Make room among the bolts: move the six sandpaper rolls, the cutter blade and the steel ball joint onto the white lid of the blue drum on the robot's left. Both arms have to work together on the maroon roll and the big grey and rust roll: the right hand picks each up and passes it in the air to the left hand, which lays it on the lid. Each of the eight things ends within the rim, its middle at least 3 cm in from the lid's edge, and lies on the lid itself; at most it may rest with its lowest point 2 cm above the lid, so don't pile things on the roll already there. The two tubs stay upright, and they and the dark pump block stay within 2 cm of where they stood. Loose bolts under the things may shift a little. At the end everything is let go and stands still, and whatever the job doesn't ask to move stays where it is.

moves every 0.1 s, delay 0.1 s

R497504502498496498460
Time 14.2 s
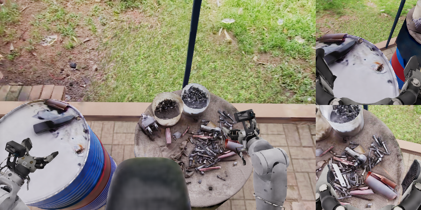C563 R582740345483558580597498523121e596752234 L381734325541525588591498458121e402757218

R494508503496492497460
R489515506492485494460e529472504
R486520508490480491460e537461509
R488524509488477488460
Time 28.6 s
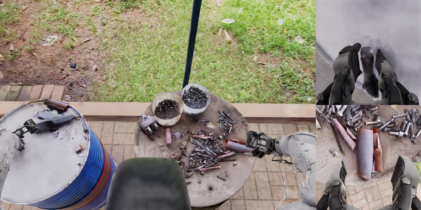C563 R599767329442576529531488594083e608666259 L325783344471591529562541433023e361705250

R500502498 L498498501
R500502498 L498498501
R500502498 L498498501
R500502498 L498498501
L498498501
L498498501
L498498501
L498498501
L498499500
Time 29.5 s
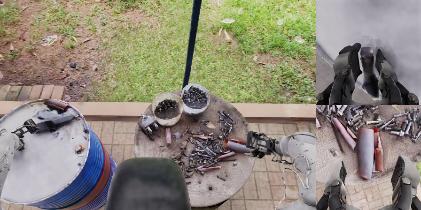C563 R599768329442576529530488594083e608666260 L324782344471591529562541433023e361705250

hold
hold
R501509502499499500500 L499499500500499500516
R501519503499498500500 L499499500500499500516
R501527504 L500492500500500500514
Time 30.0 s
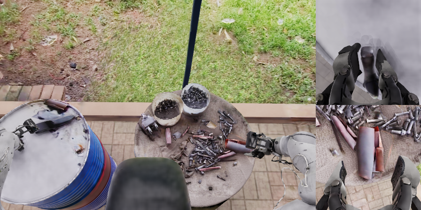C563 R599770329442577527529488595083e608668261 L324782344471591529562542434029e361705249

R502532504500499501500 L501486499
R501525502 L504471500
R501517501 L506460500500501498500
R501507502500500500460e497505507 L523455498502503493540
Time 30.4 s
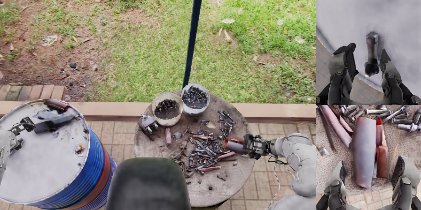C563 R600781330441577526527489595083e608676266 L324774344471591529563541434038e360702248

R500501502500500500460e497501505 L537457495504504488540
R501499501500500500460 L551473492504506485535
R501500500500500500460 L556487489503506484517
R501494500500500500460 L560496487502507483507
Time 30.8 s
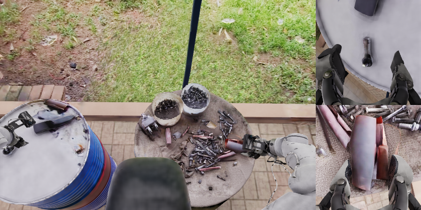C563 R600782331441577526527489596064e607676267 L341759343489593536566534433081e358692241

R501487500500500500460 L559497487502506483500
R500476502 L559497487503506482500
R500468502 L560497486503507482500
R500472503 L559498485502506483500
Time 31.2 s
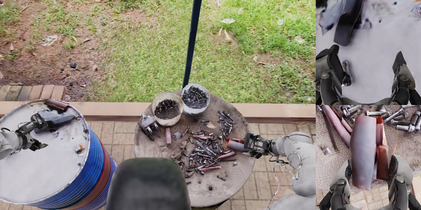C563 R600776330441577525527490596064e607673266 L365756340517589542567521429085e358685234

R500479503 L560498486502506482500
R499489501e494491503 L560497486503506482500e502487495
R499495501e493494506 L559497486503506482500e502489497
L554498486502506484500
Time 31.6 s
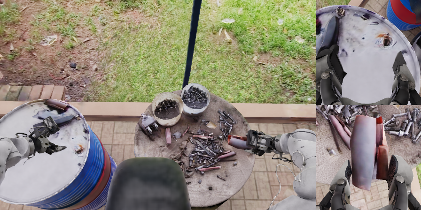C563 R600769331441576526527489596064e606668264 L390753336542578546564509424085e359680231

L549499488502505486500
L536499491501504489500
L525500493500503492500
L513501496500501496500
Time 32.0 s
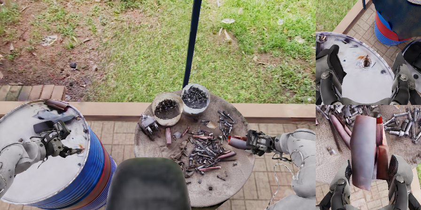C563 R600769331441577526527489596064e605667265 L406751334558568545561502420085e359679231

L506502497
L503502498
L502501498
L501501498
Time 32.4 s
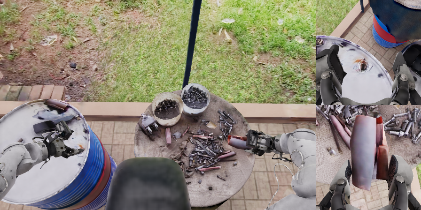C563 R600769331441577526527489596064e605667265 L409751333559567546560501420085e359680231

L501501499
L501502499
L501502499
L501501499
L501501499
L501502499
L502502498
L502501498
L502501498
L501501499
L501501499
R493495499 L506501498499502499500
R485489498500499500490 L510500497500504499500
R468477497501497500490 L519499496501508498500
R455469496501496500490 L526498495501510498500
R442468496500494500490 L534496495503513498500
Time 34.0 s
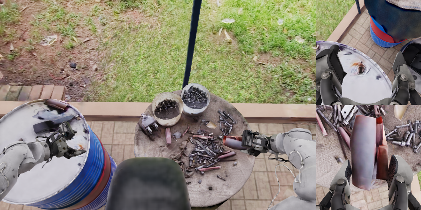C563 R591764329440576525526489596064e602661263 L413751332563566541554501416085e358682233

R437471497500494500490e470465499 L539495494504516497500
R433477498500494500490e468469503 L542495494509517497500
R432483498500493499490 L542494495514517497500
R430488498500493499490 L543495492513517498500
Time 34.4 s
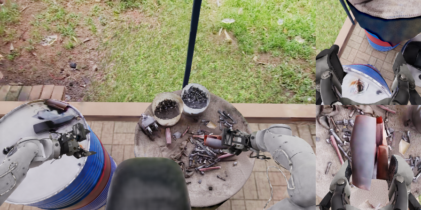C563 R566754327438576520519489598064e591648262 L428749331572561533534511407085e358689238

R429490499500493499490 L543495492510517498500
R429492499499493500490 L543494492504517499500
R430493499499493500490 L543494492499517499500
R430494498500493499490 L545493495493514499500
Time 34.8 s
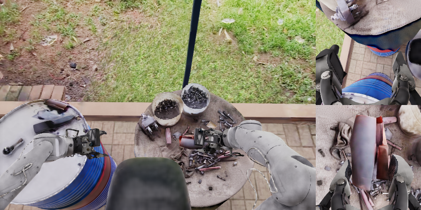C563 R537750327437576516512490599064e578642265 L445748328579558521511520403085e359699245

R429494498500493499490 L547494495489512499500
R430495498499494499490 L547495495492508499500
R430497499500495499490 L545497496496505499500
R436499501500496499490e467501511 L538499495498503499500
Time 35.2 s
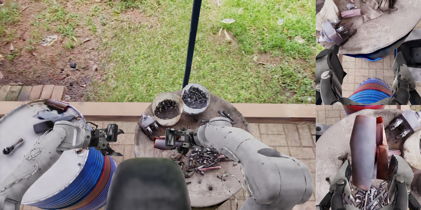C563 R509747326436576511506491599064e563639269 L462746328581559504498509400085e365710259

R441500501500497499490e471503510 L533499495
R458499502 L525500495
R472500500 L520500495
R488500501 L513500496
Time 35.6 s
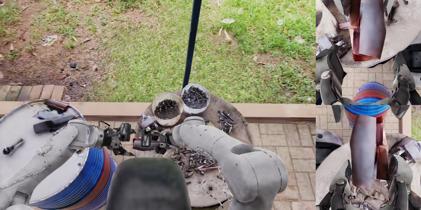C563 R489747326436576510504491599064e552640272 L474746328581559502497508400085e369714266

R495500500 L511500496
L507500497500501500460
L504500497500501500460
L502500498499501499460
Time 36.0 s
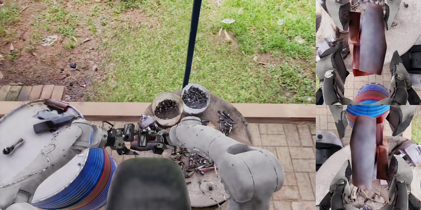C563 R487747326436576509503491600064e551640272 L477746327581559502497509400055e371715267

L502501497499501499460
R499499501 L502501497499501500460
L502501497499501500460
L502501497499501499460
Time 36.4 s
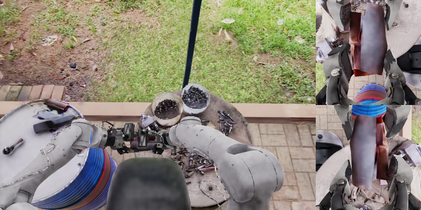C563 R487747326436577509503491600064e551640272 L477746327581559502497509400053e371715268

L502501497
L502501497
L502500497
L502500497
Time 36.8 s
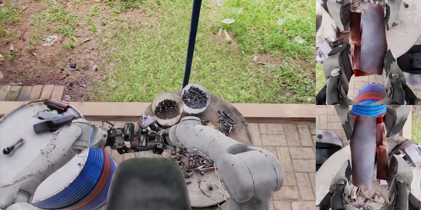C563 R487747326436577509503490600064e551640272 L477746328581559502496508400053e371715268

L502501497
L502501497
L502500497
L502500497
L502500497
L502500497
R500499501500500500520 L502500497
R500499501500500500520 L502500497
R509499500500500500517 L493500498
R520500497 L483501501
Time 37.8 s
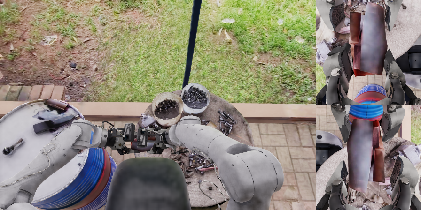C563 R487746326436576510503490599081e552640272 L477746326582558501495508400053e370715267

R543501496499500499500 L463502503501496501490
R560501495499499499500 L448503503501494501490
R570504494498498500460 L436507500500490502490
R572506494498497500460 L433508497500486502490
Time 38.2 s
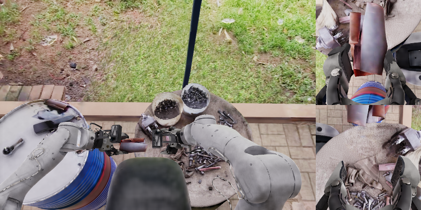C563 R504746325437577507499490599077e561640270 L462746326582557505500508400053e364708257

R573509495498496500472 L432510494500484502490
R572511494498494500490 L433511492499484502490
R572512494498494500500 L432512490499484503490
R572512494498495500500 L432513490499483503490
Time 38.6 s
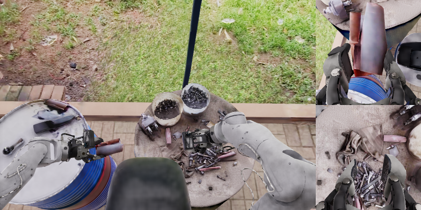C563 R533749324437578499488491599044e580645268 L436748323579557522522508403053e358690238

R572512494498495500500 L432513489498483503490
R571513494498495500500 L433512489498483503490
R572515494498494499500e517522506 L431511491499482502490e512463485
R572517494498494499500e509522513 L432511490499482502490e511469491
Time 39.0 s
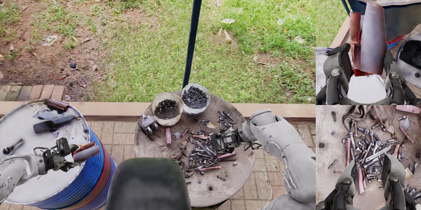C563 R561753323438578491477492597043e594654267 L410752318571558540544507411053e361672227

R559531494497496497500 L431513488498483503490
R543542495497498498500 L432511489499483502490
R521538494 L431510490500482502490
R508530496 L431510490499482502490
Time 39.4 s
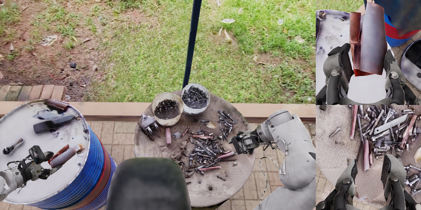C563 R581763323440579486470494595043e597664273 L384756313559559555564507424053e364664224

R501516498 L432509489499483502490
R501507497 L433509490500483502490
R501502498 L432509489499483502490
R501502497 L433510489499483502490
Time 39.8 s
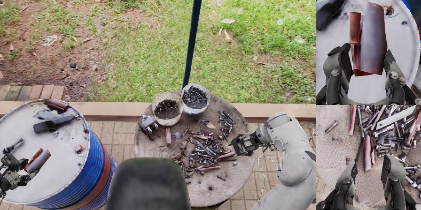C563 R582769323440579486470495595043e597668275 L357759308543560568581507442053e364664224

R501502497 L435514489499483502490
R501502497 L437519489499484501490
R501502497 L452532491499488501490
R501502497 L465542494499492502490
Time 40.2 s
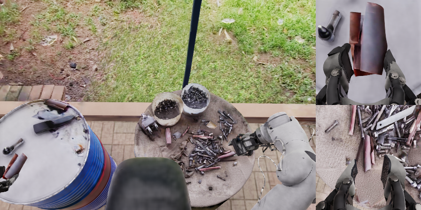C563 R582769323440579486470494595043e597668275 L332766303526560575592507462053e362670226

R500502497 L484540496499496501490
R500502498 L494531498
L498520499
L498513500
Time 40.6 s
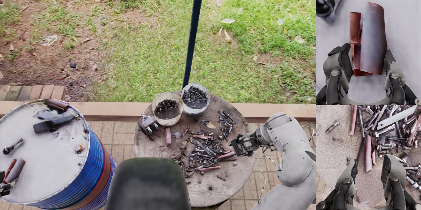C563 R582769322440579486470495595043e597668275 L326780301522561576594507467053e359681231

L497505500
L498501500
L497499500
L497499500
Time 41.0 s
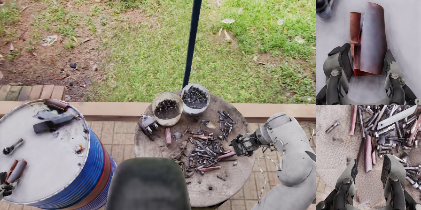C563 R582769322440579485470495595043e597668275 L326782301522561576594507467053e358683232

L498500500
hold
hold
L498499500
L498499500
L498499500
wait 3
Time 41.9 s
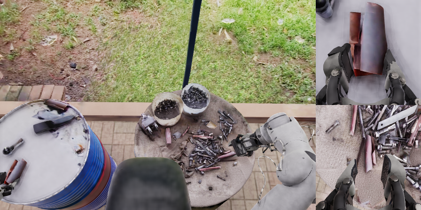C563 R582769322440579485470495595043e597669275 L326782301521561576594508467053e358683232

hold
R500509500500499500500 L500499500500500500523
R499519500500498500500 L500499500501500500523
R498528501 L500491500501500500519
R498532501500498500500 L500484499500500500505
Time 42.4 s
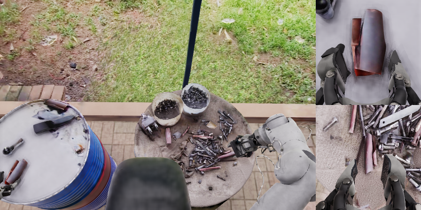C563 R582774322441579485469495595043e597671277 L326782301521561577594508468072e358682231

R499525500 L506467502499502500500
R499516500 L514454505499503499500
R499506502501500500460 L534457514500507499477
R499502502501500500460 L553468519499511499477
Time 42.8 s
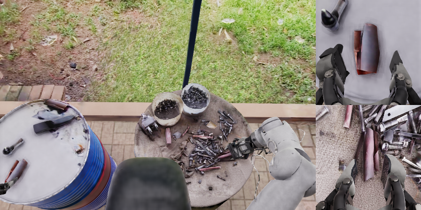C563 R582783322441579484468496595037e597678280 L330769302524562575593507464071e361672227

R499499501500500501470 L566479523499513498485
R499499500500500501475 L566484523499513499500
R499494501500500500475 L568488523499513499500
R499488501501500500475 L567487523499513499500e503492505
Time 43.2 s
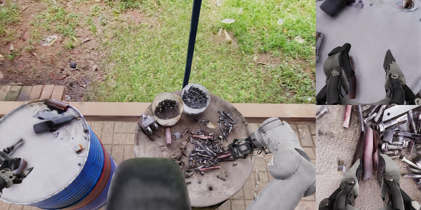C563 R582783322441579484468496595026e597677280 L354761312537564568586505449052e364665225

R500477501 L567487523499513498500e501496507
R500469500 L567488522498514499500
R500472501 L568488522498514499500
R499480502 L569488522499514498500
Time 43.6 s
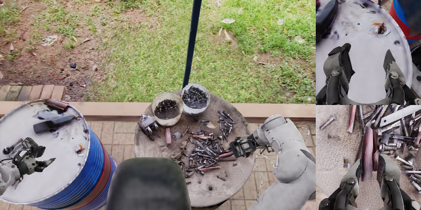C563 R582774322441579484468495595018e597672277 L380757322549565558575503434052e364664227

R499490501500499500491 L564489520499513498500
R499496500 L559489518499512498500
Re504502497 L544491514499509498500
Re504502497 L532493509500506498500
